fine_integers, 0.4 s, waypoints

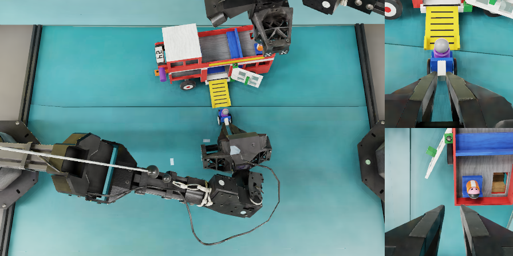R 232 -126 193, 0 0 -100, 99 15 0, 14. L 88 -67 39, 90 13 -41, 14 -99 -1, 7. Camera -149 8 809, 29 1 -96, 0 -100 -1
23174,-12583,19268,20497,23801,-9,1387,8809,-6745,3895,-25658,-1654,-16579,728

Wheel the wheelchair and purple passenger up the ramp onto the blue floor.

23175,-12605,19268,20489,23807,-24,1436,11523,-6410,3468,-23802,-1777,-19184,0
